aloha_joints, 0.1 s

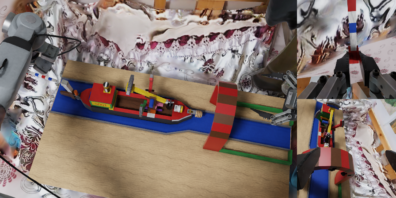R joints 70 4 -97 106 54 -3 -49, 492 -212 470, 47 73 -50, 87 -26 43, 91. L joints -35 -53 88 -47 3 -4 73, 656 492 254, 12 38 -92, -96 28 -1, 14. Camera 106 59 1290, 40 1 -92, 3 -100 0
[-0.615, -0.921, 1.528, -0.828, 0.053, -0.071, 1.280, 0.14, 1.220, 0.078, -1.700, 1.847, 0.937, -0.056, -0.855, 0.90]

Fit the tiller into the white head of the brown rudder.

[-0.635, -0.927, 1.564, -0.849, 0.038, -0.054, 1.275, 0.00, 1.220, 0.078, -1.700, 1.847, 0.937, -0.056, -0.855, 0.91]
